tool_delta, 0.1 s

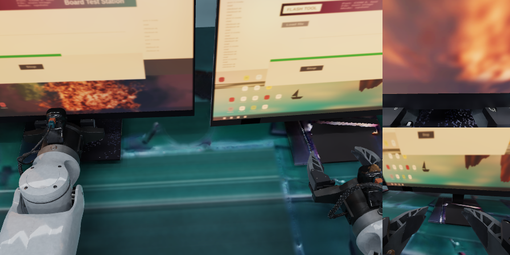R 267 726 477, -16 21 97, 99 -1 16, 79. L -248 749 613, -5 25 97, 100 1 5, 50. Camera 803, 0 80 60, 100 0 0

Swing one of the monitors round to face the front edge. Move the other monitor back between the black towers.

R495517498498499501499 L512501502500504499489
